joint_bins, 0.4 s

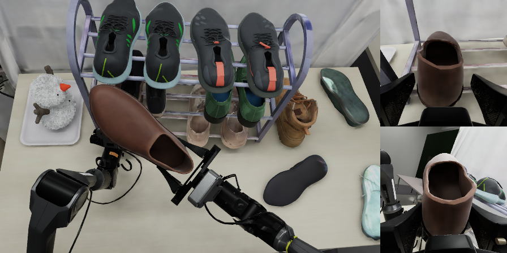R joints 39 68 -33 -14 -37 -12, 259 -27 348, 64 76 11, 69 -63 37, 73. L joints -27 128 -51 -22 -51 9, 473 130 65, 93 -14 -34, -15 -99 0, 97. Camera -3 6 1046, 43 -10 -90, -5 -99 9

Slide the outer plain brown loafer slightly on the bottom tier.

128 128 128 128 128 128 84 122 112 152 123 121 127 250
